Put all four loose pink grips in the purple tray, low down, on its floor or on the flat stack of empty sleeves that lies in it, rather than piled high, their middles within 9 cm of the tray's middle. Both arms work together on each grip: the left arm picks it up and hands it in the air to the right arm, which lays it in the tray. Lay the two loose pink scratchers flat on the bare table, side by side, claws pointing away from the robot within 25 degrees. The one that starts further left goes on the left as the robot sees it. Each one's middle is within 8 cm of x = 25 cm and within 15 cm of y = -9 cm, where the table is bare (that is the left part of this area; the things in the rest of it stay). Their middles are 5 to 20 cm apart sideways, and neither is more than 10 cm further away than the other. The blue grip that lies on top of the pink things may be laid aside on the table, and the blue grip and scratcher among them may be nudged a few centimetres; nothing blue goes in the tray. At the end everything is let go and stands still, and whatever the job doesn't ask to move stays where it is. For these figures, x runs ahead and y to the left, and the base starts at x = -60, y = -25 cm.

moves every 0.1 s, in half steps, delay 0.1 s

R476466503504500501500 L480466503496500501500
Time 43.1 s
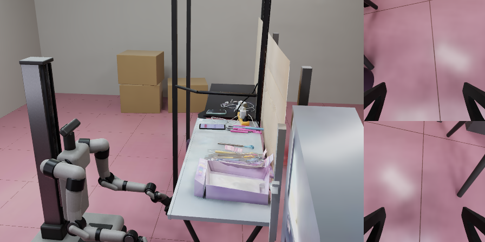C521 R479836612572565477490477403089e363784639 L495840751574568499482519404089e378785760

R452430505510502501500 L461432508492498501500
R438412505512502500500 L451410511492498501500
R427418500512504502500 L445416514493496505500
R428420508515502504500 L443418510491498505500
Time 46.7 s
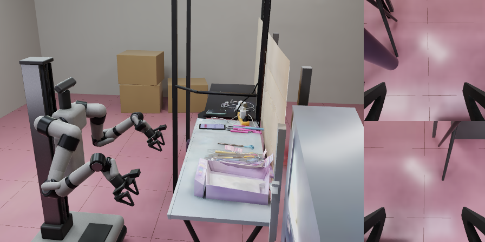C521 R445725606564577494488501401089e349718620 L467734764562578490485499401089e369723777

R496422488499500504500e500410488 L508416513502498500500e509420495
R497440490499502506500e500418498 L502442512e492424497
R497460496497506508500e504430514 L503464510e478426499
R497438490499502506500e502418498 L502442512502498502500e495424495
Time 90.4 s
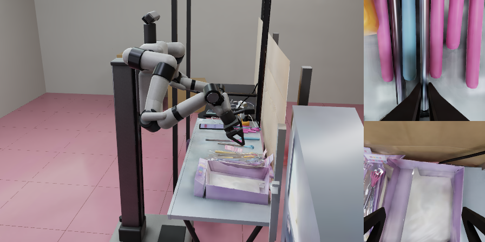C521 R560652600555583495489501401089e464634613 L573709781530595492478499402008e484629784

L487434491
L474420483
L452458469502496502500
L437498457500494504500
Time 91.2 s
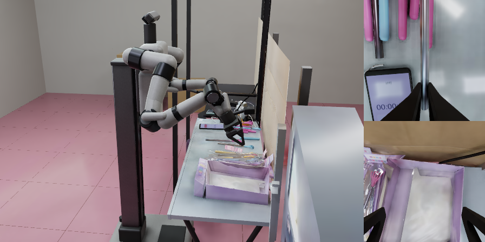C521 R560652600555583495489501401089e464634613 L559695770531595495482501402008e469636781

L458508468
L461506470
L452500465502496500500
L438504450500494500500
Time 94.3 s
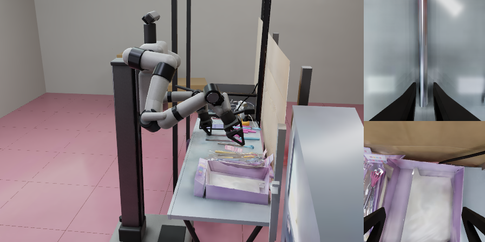C521 R560652600555583495489501401089e464634613 L539708754530595496488500401020e449646763

L530430515500502500500
L555434524498504500500
L574450532498506496505
L570474531498506498505
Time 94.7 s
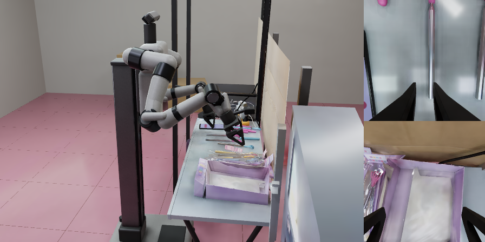C521 R560652600555583495489501401089e464634613 L545696757531595496487500401020e455646765

L558488530
L561484527500506500500
L567480527498508500500
L563482527498506500500
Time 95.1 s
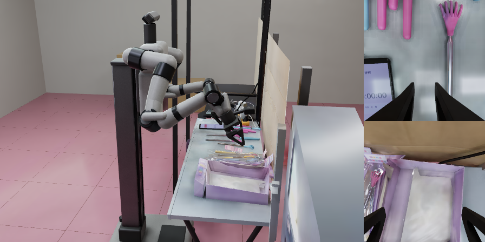C521 R560652600555583495489501401089e464634613 L557694764530595495485500401024e467643771

L559490524500504498506
L550502513498504498506
L539506510e539468528
L534502512500504500500e535468526
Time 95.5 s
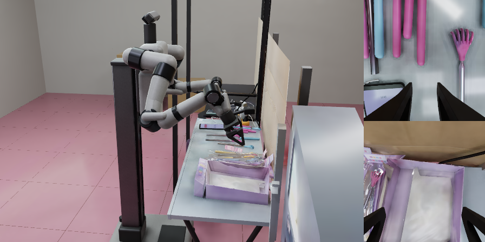C521 R560652600555583495489501401089e464634613 L568695767530595493482499402028e477639776

L526496513
L517502506
L508510497
L504512496
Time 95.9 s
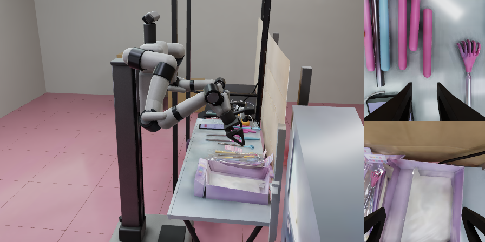C521 R560652600555583495489501401089e464634613 L572696769530595494481500402028e481635778

L506510495
L508508495
L507508493
L507506493e509490507
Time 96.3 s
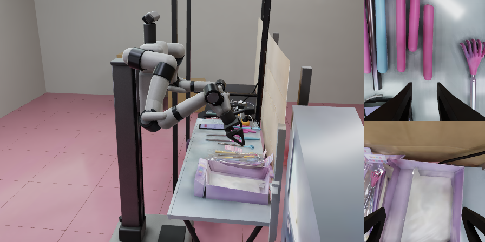C521 R560652600555583495489501401089e464634613 L572699769530595495481501402028e482635778

L506500495e507490507
L504494502
L503492506
L503494506
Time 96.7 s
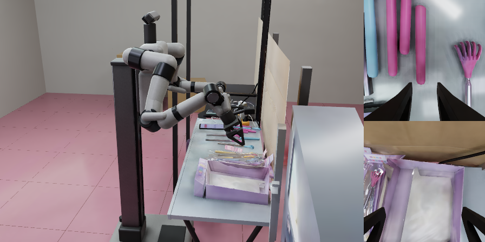C521 R560652600555583495489501401089e464634613 L572701766530595493480499402028e483635778

L503494506
L503492506
L504494504
L502496502
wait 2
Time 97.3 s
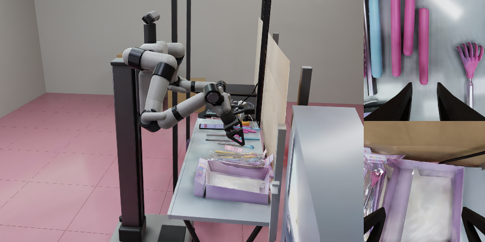C521 R560652600555583495489501401089e464634613 L573700767530595494480500402028e483634778

hold
L504512500
L512524499
L510518497
L508514495
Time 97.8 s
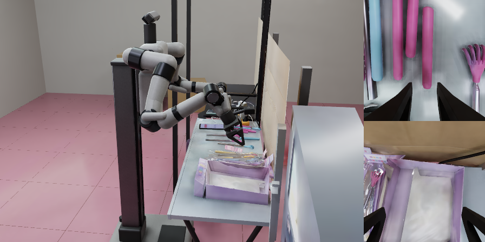C521 R560652600555583495489501401089e464634613 L574703768530595494481500402028e484634778

L509516493
L507516491
L505514491
L507512493
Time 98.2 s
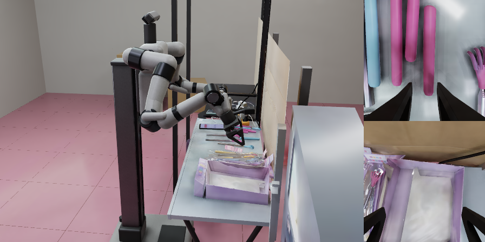C521 R560652600555583495489501401089e464634613 L575705768530595495481500402028e486634778

L505512493
L505512491
L507512491
L505508491
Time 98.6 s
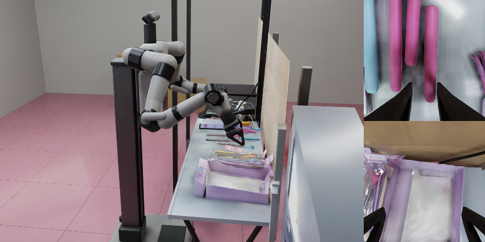C521 R560652600555583495489501401089e464634613 L575708769530595495481500402028e487634777

L505504491
L503504492
L501502492
L501502492498502500495
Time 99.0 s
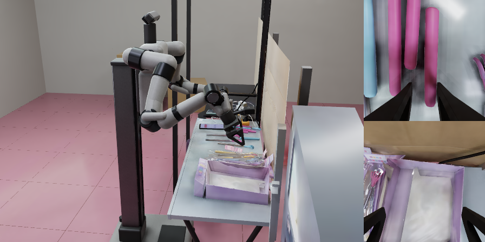C521 R560652600555583495489501401089e464634613 L576709768530595495481500402028e487634777

L501502492498502500495
L501502494498502500492
L502500496500502500492
L500500496500502500492
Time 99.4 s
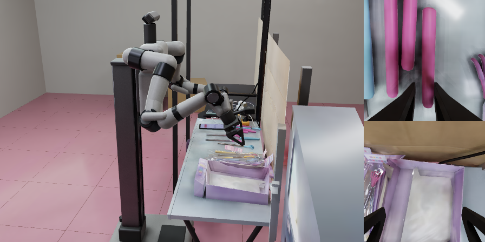C521 R560652600555583495489501401089e464634613 L576709768530595494480500402019e488634777

L500498498500500500493
L500498498500500500494
L500500500500500500495
L498500502500500500495
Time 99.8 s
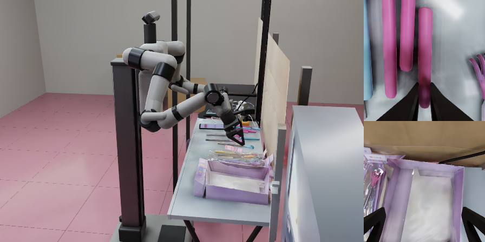C521 R560652600555583495489501401089e464634613 L576709767530595494480500402012e488634776

L500498500500500500495
L500498500500500500506
hold
hold
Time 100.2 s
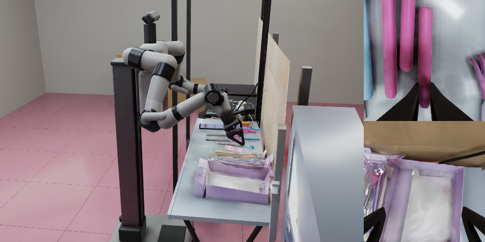C521 R560652600555583495489501401089e464634613 L576709767530595494480500402012e488634776

hold
R511518513508500499492 L500482500
R521536524516500498492 L500464500
R528552535522500498482 L502440498
R530552535522500498486e511516523 L498430496
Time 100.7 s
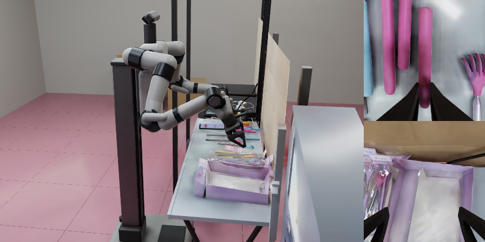C521 R562656603556583501489508401078e465635614 L577704766530595492480498402012e487634777

R523546530520500498494e511516525 L498440496
R524538540520500498490 L492462479492500501500
R528538549518500498490 L490472461484500500500
R524534550516500498494 L490480461484500500500
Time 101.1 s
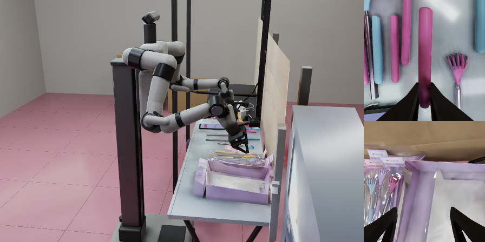C521 R567666610556582512489522403059e466638618 L577693764531595490480496402012e487634777

R519516542516498496495 L490488445480500500500
R515510541518496496495 L489490433478500500500
R513510547520494496500e509512523 L488490425476500501500
R512506557522494496500e509516531 L490490425476500501500
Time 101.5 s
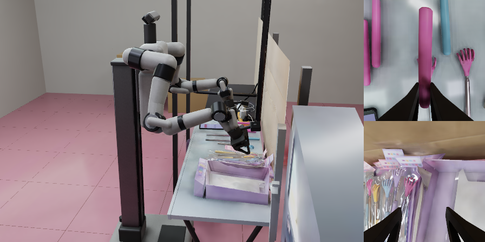C521 R570670619558578523492534406051e468640622 L575690752531592477479483404012e485637773

R511504563520496498500 L490490429476500501500
R507506566518494498500 L490488429476500501500e491516477
R508504570520494498493 L488488429476500499500
R505504568520494498493 L490488429476500499500
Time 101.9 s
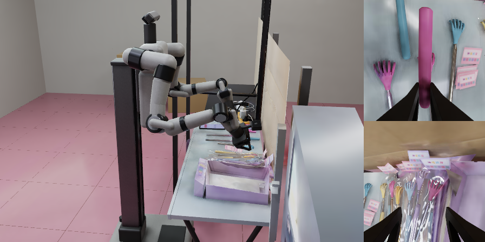C521 R573671631559573535496545411050e470643628 L573688737531587461479466408012e483642767

R506504570520494498500 L490490425476500499500
R505504568520494498500 L492488424476500499500
R508502570522494498500 L491488422474500499500
R508502570520494496500 L490488425476500499500
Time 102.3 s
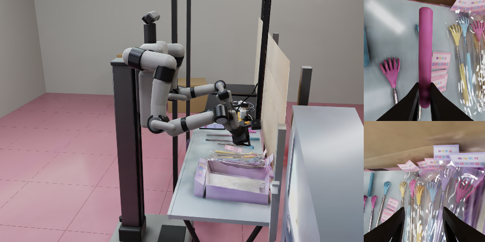C521 R574671644558567546500556417044e471645633 L572686723532579447479452415012e481645761

R507502568520496496494 L490486425476500499500
R505502568520494498494 L491484422474500499500
R507502568520494498500 L492486424474502499500
R507500568520494498500 L489486423474502499500
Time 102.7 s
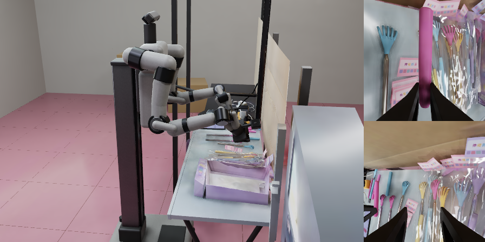C521 R576672657558559556505566425038e471647638 L570684709532569435478439424012e479648754

R507500566520496498500 L490486427474500501500
R504502558518496498500 L491488433476500501500
R503500544514496498500 L493490454484500500500e495500494
R502502534510498499493 L494492464486500500500e496500500
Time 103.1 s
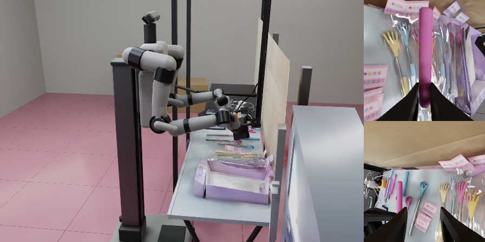C521 R578672668557551564508574433038e472648641 L569681695533557425477428435012e478649749

R503500530510498499493 L495496468490500501500
R501502530510498499500e500498498 L493500473492500503500
R502502522506498499500 L493498475490500501500
R498500520504498500500 L498496478492500499500
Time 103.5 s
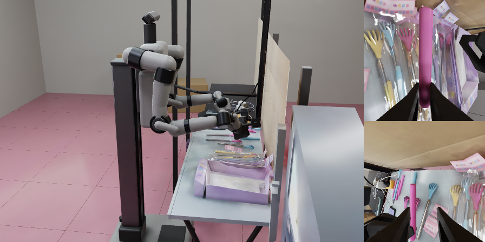C521 R579671674557546568510578438031e472648643 L568681689533552421477424440012e477650748

R500502514504498500500 L496498480494500501500
R502500516 L496496482494500501500
R500502518504498500500 L496496482492500501500
R502500516506498499500 L496498482492500501500
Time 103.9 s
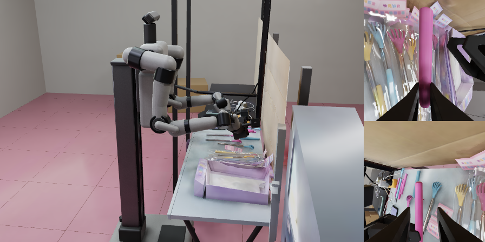C521 R578672676556545569511579440031e472648643 L568680686533549419476421443012e477650747

R501500512 L496498486
R501500508 L497498492
R501498506 L500498496
R500498504 L498498496
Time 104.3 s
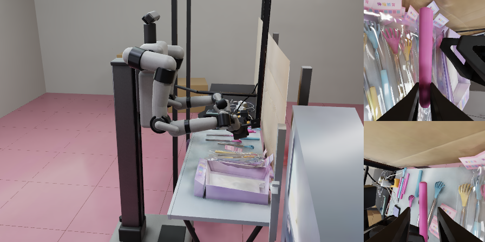C521 R578672678556544571511580442031e472648643 L568680684533547418476420445012e476650747

R500498504 L498498496
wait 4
R503508512
R504514522
R502514522
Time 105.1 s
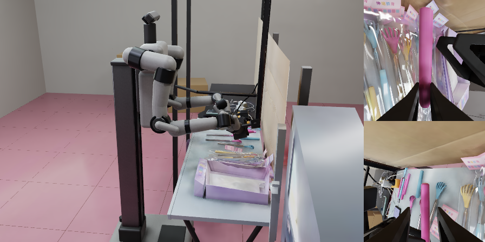C521 R579673680556543571511581442031e472648643 L567680684533547418477420445012e476650747

R505510511
R505510510
R503510510
R503506510
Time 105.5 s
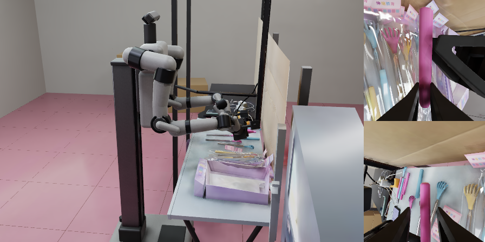C521 R579676683556543571511581442031e473648644 L567680684533547418477420445012e476650747

R503508510
R503508510
R503506506
hold
